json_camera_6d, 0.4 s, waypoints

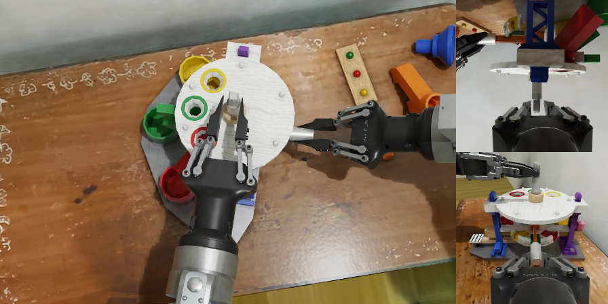R 110 -25 807, -84 -1 54, 15 -97 22, 19. L 5 -60 697, 15 -93 34, -99 -13 8, 23. Camera 864, -2 -23 -97
{"right": {"position": [0.110, -0.025, 0.807], "rotation": [-0.521, -0.260, -0.813, 0.145, -0.966, 0.215], "gripper": 0.019}, "left": {"position": [0.005, -0.060, 0.697], "rotation": [0.035, 0.352, 0.935, -0.988, -0.128, 0.085], "gripper": 0.023}}

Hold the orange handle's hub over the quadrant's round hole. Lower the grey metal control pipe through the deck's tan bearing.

{"right": {"position": [0.110, -0.025, 0.807], "rotation": [-0.521, -0.259, -0.814, 0.146, -0.966, 0.214], "gripper": 0.000}, "left": {"position": [0.005, -0.061, 0.693], "rotation": [0.036, 0.343, 0.939, -0.988, -0.129, 0.086], "gripper": 0.024}}
